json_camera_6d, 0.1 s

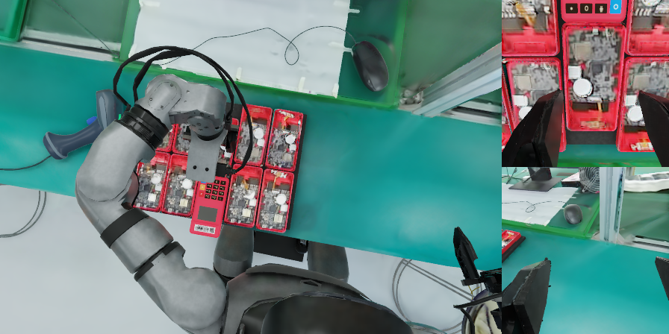R 374 100 533, -19 -92 33, 98 -18 6, 80. L -71 -41 647, -3 26 96, -99 -16 2, 56. Camera 724, -1 -6 -100
{"right": {"position": [0.374, 0.100, 0.533], "rotation": [-0.005, -0.336, -0.942, 0.982, -0.181, 0.059], "gripper": 0.080}, "left": {"position": [-0.071, -0.041, 0.647], "rotation": [-0.163, 0.951, -0.264, -0.986, -0.164, 0.017], "gripper": 0.056}}

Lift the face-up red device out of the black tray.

{"right": {"position": [0.374, 0.100, 0.533], "rotation": [-0.005, -0.336, -0.942, 0.982, -0.181, 0.059], "gripper": 0.080}, "left": {"position": [-0.081, 0.044, 0.647], "rotation": [-0.165, 0.896, -0.413, -0.985, -0.173, 0.017], "gripper": 0.074}}
